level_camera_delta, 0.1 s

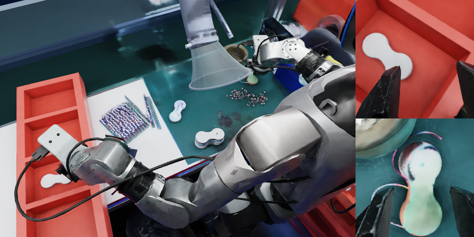R 255 616 582, 1 89 46, 100 -1 0, 43. L -257 545 232, -58 72 39, 57 2 82, 41. Camera 642, 0 84 54, 100 0 0

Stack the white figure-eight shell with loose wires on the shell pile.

R500506501500500500501 L485509491500477501501
